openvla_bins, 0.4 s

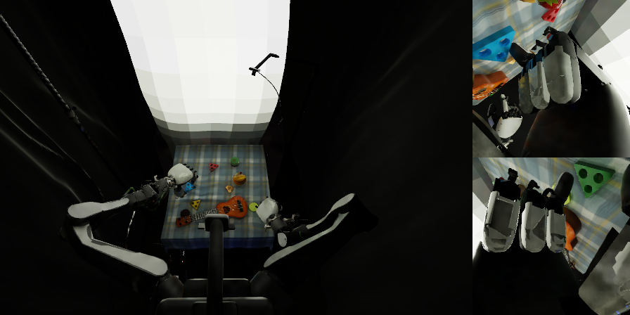R 168 269 1116, -1 55 83, 46 74 -49, 55, tips 40 115 72, 44 38 85, 26 79 3, 39 82 -12, 57 74 -22. L -227 143 1172, 38 62 69, 53 -75 39, 43, tips 22 -107 82, 23 -42 88, 19 -76 14, 35 -76 4, 52 -75 -7. Camera 1122, 2 -55 -83

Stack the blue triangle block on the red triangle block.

128 128 128 128 128 128 165 128 128 128 128 128 128 128 128 128 128 128 128 128 128 128 156 97 146 129 145 147 65 128 128 128 128 128 128 128 128 128 128 128 128 128 128 128
